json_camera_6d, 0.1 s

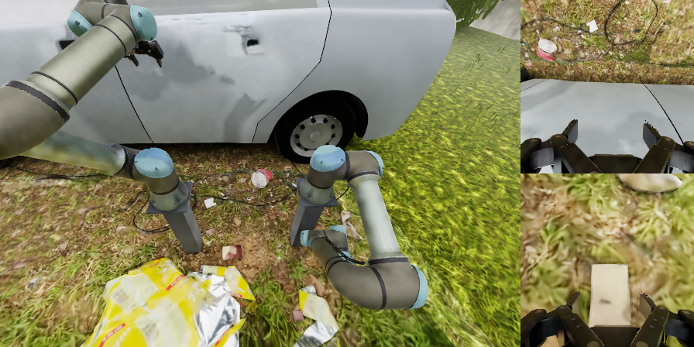R 419 506 1225, 14 38 91, 89 35 -28, 81. L -457 -448 861, -6 27 96, -100 3 -7, 88. Camera 1248, 3 -67 -74
{"right": {"position": [0.419, 0.506, 1.225], "rotation": [0.428, -0.854, 0.295, 0.894, 0.351, -0.280], "gripper": 0.081}, "left": {"position": [-0.457, -0.448, 0.861], "rotation": [0.045, 0.963, -0.266, -0.997, 0.027, -0.073], "gripper": 0.088}}

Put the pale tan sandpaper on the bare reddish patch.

{"right": {"position": [0.419, 0.507, 1.226], "rotation": [0.429, -0.854, 0.294, 0.893, 0.352, -0.281], "gripper": 0.077}, "left": {"position": [-0.457, -0.448, 0.861], "rotation": [0.045, 0.963, -0.266, -0.997, 0.027, -0.073], "gripper": 0.088}}
